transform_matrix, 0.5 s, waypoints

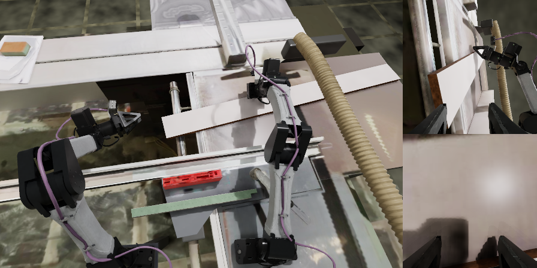R 638 -305 24, 52 1 -85, 3 -100 1, 48. L 484 205 87, 46 -87 -15, -9 -22 97, 36. Camera 93 -6 760, 42 -5 -91, -6 -100 3
right matrix: 0.853 0.035 0.520 0.638 0.035 -0.999 0.010 -0.305 0.520 0.009 -0.854 0.024; gripper: 0.048
left matrix: 0.883 -0.089 0.462 0.484 0.435 -0.219 -0.874 0.205 0.179 0.972 -0.154 0.087; gripper: 0.036

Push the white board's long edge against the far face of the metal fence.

right matrix: 0.965 0.019 0.263 0.566 0.019 -1.000 0.002 -0.314 0.263 0.004 -0.965 0.004; gripper: 0.049
left matrix: 0.857 -0.181 0.483 0.490 0.433 -0.256 -0.864 0.211 0.280 0.950 -0.141 0.110
